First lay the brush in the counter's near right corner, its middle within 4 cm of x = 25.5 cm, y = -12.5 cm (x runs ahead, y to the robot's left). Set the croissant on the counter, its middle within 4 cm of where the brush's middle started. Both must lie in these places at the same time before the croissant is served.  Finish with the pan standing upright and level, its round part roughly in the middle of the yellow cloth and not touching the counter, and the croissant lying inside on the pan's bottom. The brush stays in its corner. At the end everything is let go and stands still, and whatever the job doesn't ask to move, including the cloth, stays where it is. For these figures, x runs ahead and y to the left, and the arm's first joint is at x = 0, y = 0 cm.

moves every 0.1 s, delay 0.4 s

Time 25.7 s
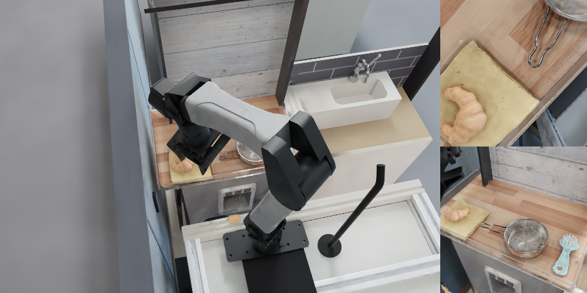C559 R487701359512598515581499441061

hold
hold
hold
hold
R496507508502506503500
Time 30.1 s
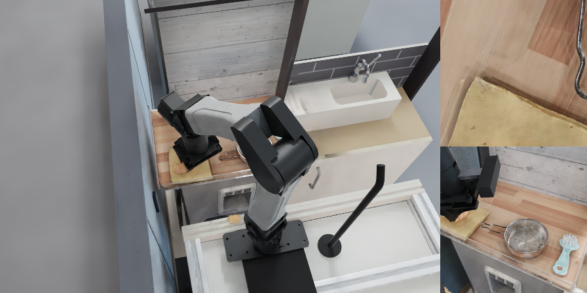C559 R481722370506598516556511418024

R502489498500496500490
R500491497500497500490
R498491500501498501490
R497490501502498502490
R496490503502498502490
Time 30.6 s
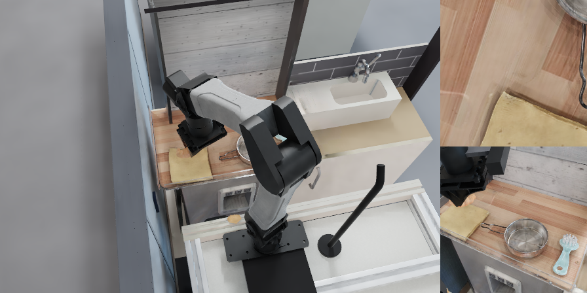C559 R484712375506598517554511417024

R496491503503499502490
R496494503
R499499501
hold
hold
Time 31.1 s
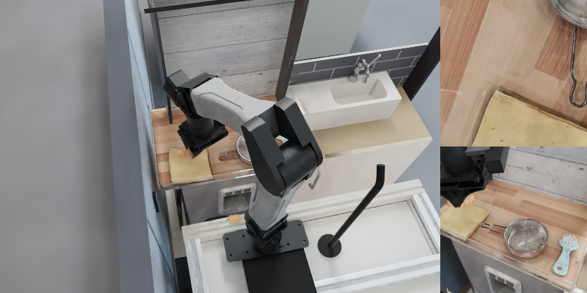C559 R484711375506598517555511418024

R507501514
R515501526
R518501533
R520505537
R519507537499497500490
R517508534499497500490
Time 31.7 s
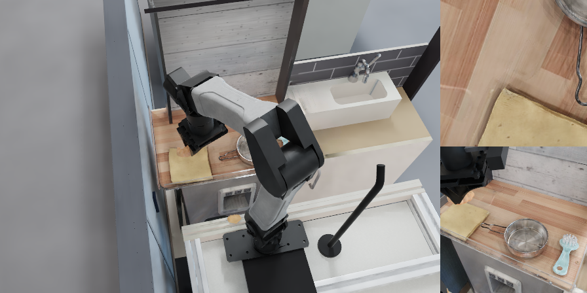C559 R485709378504598519555513418024

R513516527499497500490
R508523518499496500490
R505527512499497500490
R503523508
R503523503
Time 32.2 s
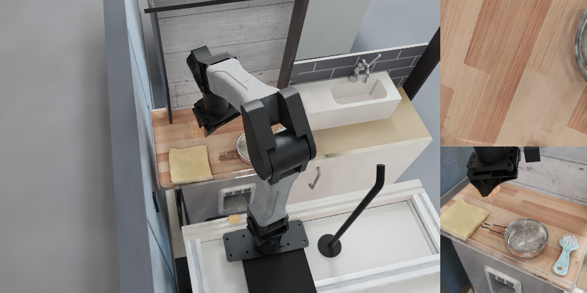C559 R493709391505598519553513416024

R503524499
R503526497497500500490
R504525497496500499490
R504524497497500499490
R504522498
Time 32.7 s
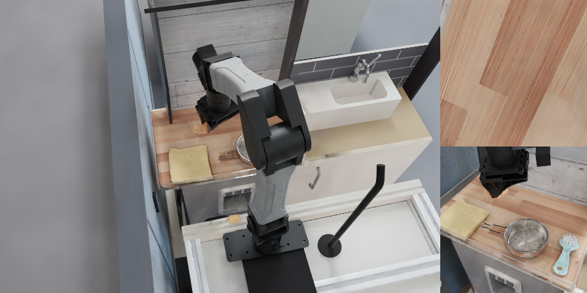C559 R494714396504598521555515418024

R504523496
R504521496497501499490
R504519496497501499490
R504516496497501499490
R504514496497501499490
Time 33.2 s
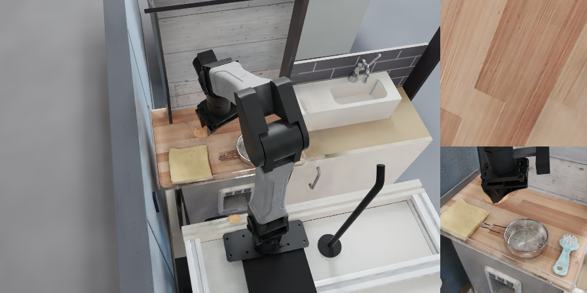C559 R494718396503598521556515419024

R505514495496501499490
R505514494496501499490
R505513494496500499490
R503508496
hold
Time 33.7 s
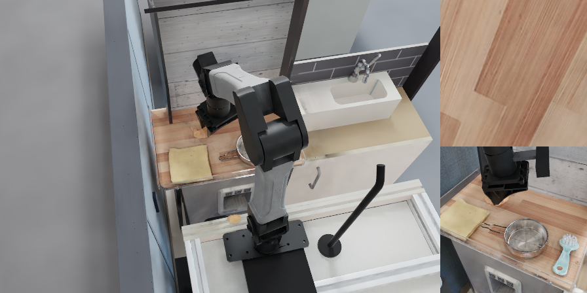C559 R493720396503598521556516419024

R499499502
R499499501
hold
hold
R500499501500500500521
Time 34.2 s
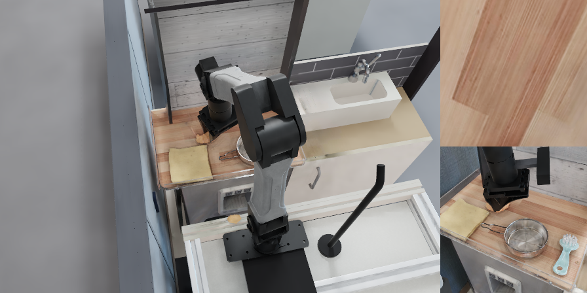C559 R495723395505598518556512418024

R500499501500500500521
R500499501501500500520
hold
hold
hold
hold
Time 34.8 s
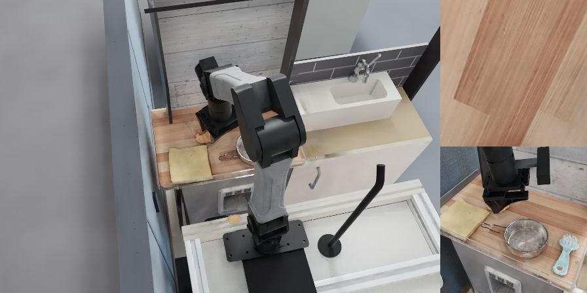C559 R495723395504598518556512418044

R500480500
R501460499
R509451496502491499500
R517448493505482498500
R530463482505471496500
R537478474504462494500
R540488470504456492500
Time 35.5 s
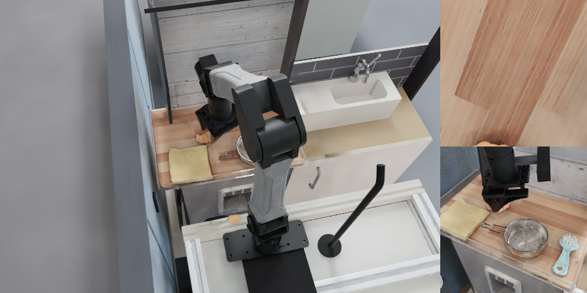C559 R495720395504598517557512419044

R540493468504452491500
R538493472506450492500
R538491475508449493500
R538491477508449493500
R537491478508448493500
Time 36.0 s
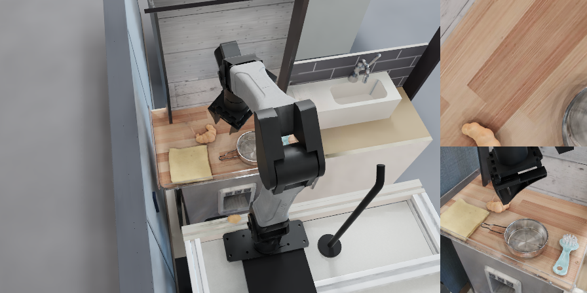C559 R507707390501596527581515444044

R535492477508447493495
R535494473507447493495
R534495470506446493500
R533495469505446493500
R519497477503458495500
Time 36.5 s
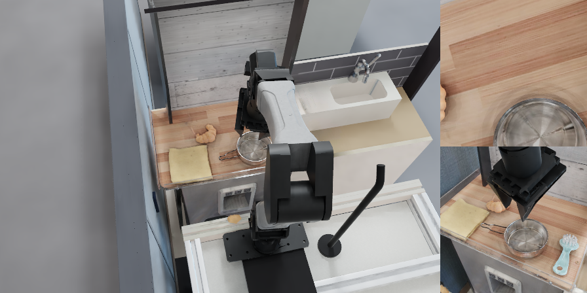C559 R523703382491593535599510497042

R505500483501471498500
R495501490500482500500
R494501492499490501500
R495500493499495501500
R496500493498497501500
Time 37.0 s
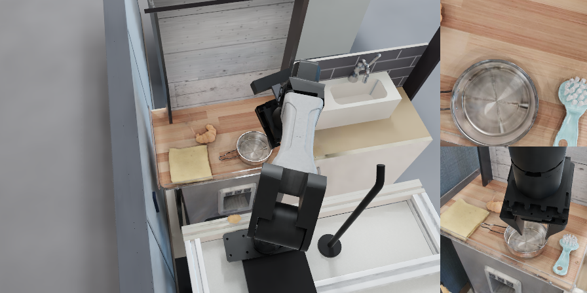C559 R538701374480592535587500550038

R496501494
R497501496
R499501498
hold
hold
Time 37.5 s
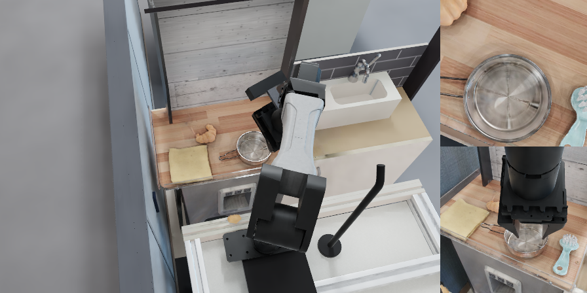C559 R537701372477592533582500557038

hold
R499506514498499500500
R498513527496498501500
R498517538496497501500
R500515549498497500500
R502511555502497500500
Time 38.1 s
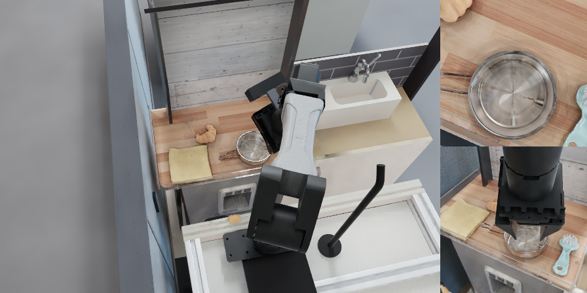C559 R537701372476592531582502558038

R502510556502497500500
R502519545503499500500
R501527535503499499500
R500526524504500499500
R500524517504500499500
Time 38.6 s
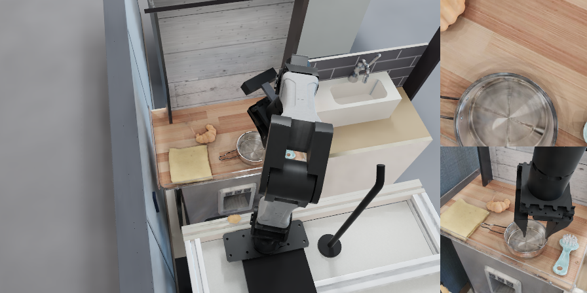C559 R535710381472594518578511561038

R501518511
R501514510
R502510510502501499496
R501509509
R501508508501501500492
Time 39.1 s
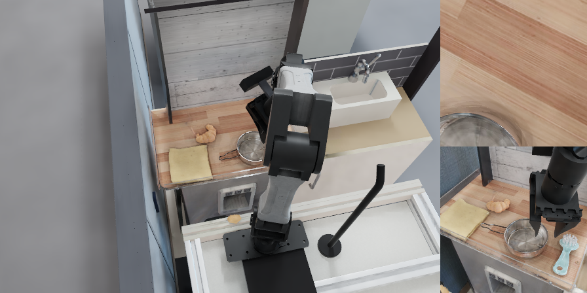C559 R535718390472594518577511563038

R501507506
R501506505501501500494
R500505505
R500505505
R501504505
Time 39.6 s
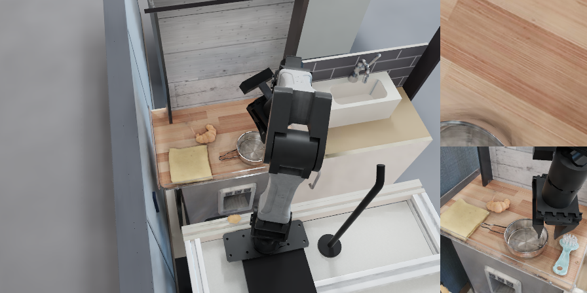C559 R536721391472594520577510563030

R501504504
R500502503
R500501502500500500495
R500500501500500500495
hold
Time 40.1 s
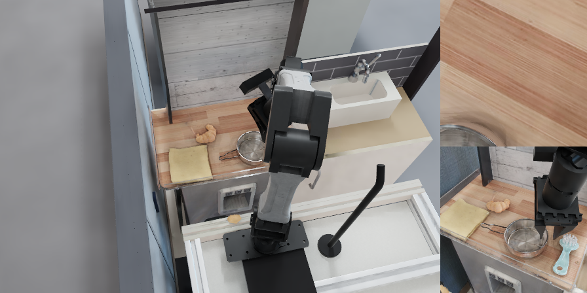C559 R536722392472594520577510563026

hold
hold
hold
hold
R500499500500500500479
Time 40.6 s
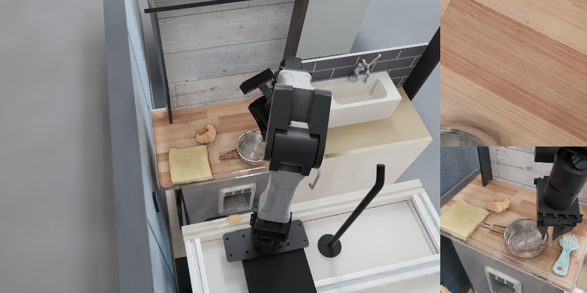C559 R536722392472594520578510562021

R500499500500500500479
R500499500500500500491
hold
hold
hold
R500488500
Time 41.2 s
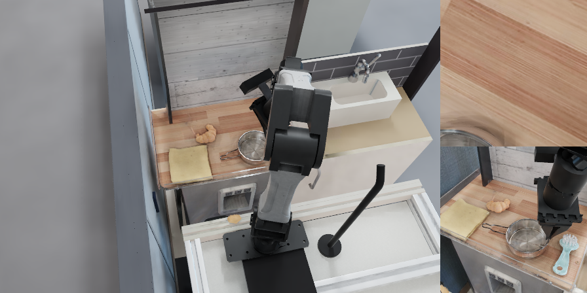C559 R536722392472594520578510562002

R500477500
R501466501
R501459502
R500467500
R500479496
R499490493
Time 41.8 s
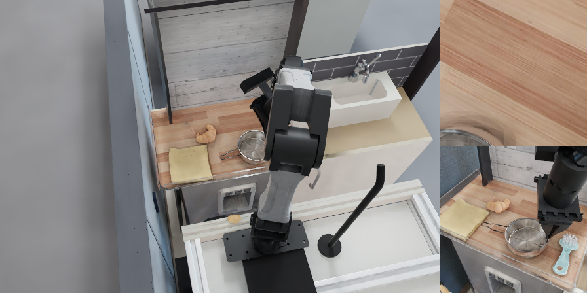C559 R536720392472594519577511562003

R499494494
R500494497
R500494499
R500494500
R501495501
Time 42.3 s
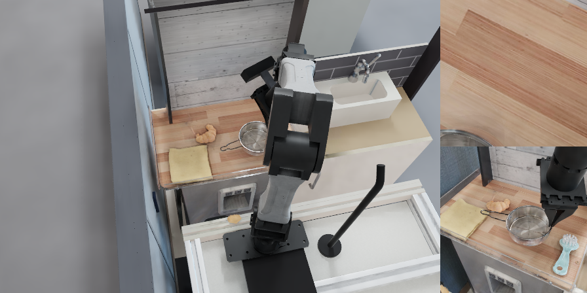C559 R536713392472594519577510562003

R500496501
R501498501
hold
hold
hold
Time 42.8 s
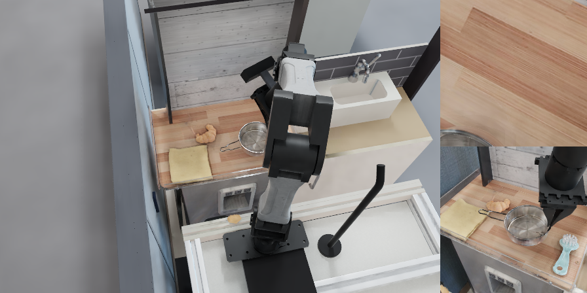C559 R536711392472594520577510562003

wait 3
R490500495500508500498
R479500489500515500498
R470501483500522499498
R467505478498526500498
R469508479498529500498
R471509481498531500498
R471509482498532500498
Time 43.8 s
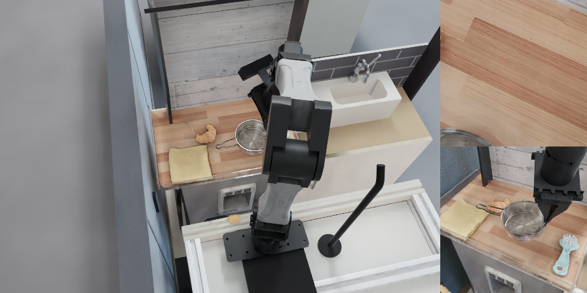C559 R532709391473593523581509558003

R471508483499533500498
R472509483499534500498
R472509483499534500498
R473509483499534500498
R473509483499534499498
